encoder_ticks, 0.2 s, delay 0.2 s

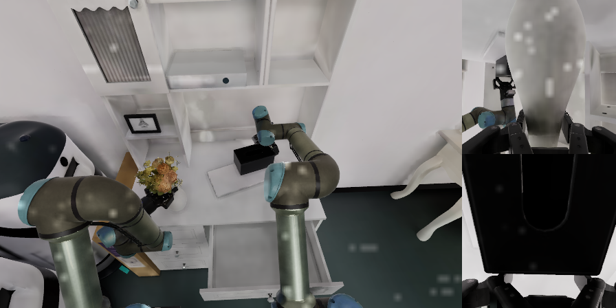R joints 91 -42 60 -114 -110 73, 811 -246 87, 10 -33 -94, 95 30 0, 84. L joints 91 -56 140 -256 -129 6, 499 281 196, 78 -61 -12, 62 79 0, 50. Camera -75 13 988, 69 -1 -72, -4 -100 -2
3086,1572,2729,752,798,2884,84,3089,1416,3636,-863,575,2116,50

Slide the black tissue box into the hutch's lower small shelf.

3142,1559,2746,765,794,2935,83,3089,1416,3636,-863,575,2116,10
